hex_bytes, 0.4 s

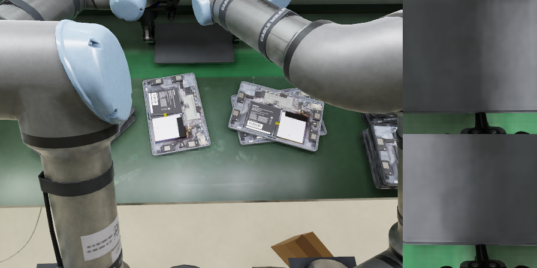R 120 718 666, 1 100 -1, -3 1 100, 0. L -158 719 658, -1 100 0, 3 0 -100, 0. Camera 747, 1 91 41, 100 -1 0

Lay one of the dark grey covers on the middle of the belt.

7FA7FF834800800800FFF8047FB839800800800FF5
